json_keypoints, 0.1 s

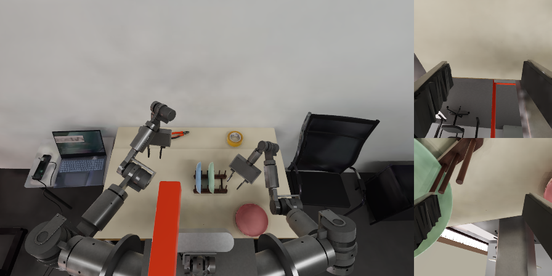R 440 -199 139, -38 47 -80, -63 -76 -15, 66. L 536 248 306, -38 12 -92, -6 -99 -11, 56. Camera -131 -3 1478, 56 -3 -83, -1 -100 2
{"right": {"points": [486.1, -255.4, 234.9, 467.0, -166.4, 145.6, 413.0, -232.1, 133.0]}, "left": {"points": [581.5, 233.3, 416.0, 533.8, 210.3, 301.8, 538.0, 285.6, 310.1]}}

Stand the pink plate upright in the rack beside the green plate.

{"right": {"points": [479.3, -262.2, 230.7, 458.3, -182.2, 133.6, 401.4, -247.1, 130.9]}, "left": {"points": [581.4, 233.1, 416.1, 533.7, 210.4, 301.9, 537.8, 285.1, 310.2]}}
